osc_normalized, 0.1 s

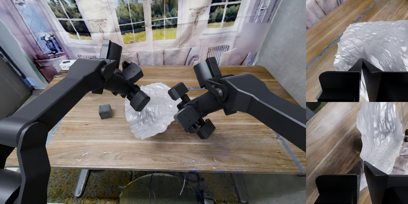R 427 -60 170, 34 42 -84, 61 58 54, 4. L 516 93 195, 49 -43 -76, -74 -66 -11, 0. Camera 111 25 572, 69 2 -73, 1 -100 -1

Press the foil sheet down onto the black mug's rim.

[0.000, 0.000, 0.000, 0.000, 0.000, 0.000, 1.00, 0.005, -0.021, -0.024, -0.007, 0.001, -0.022, 1.00]
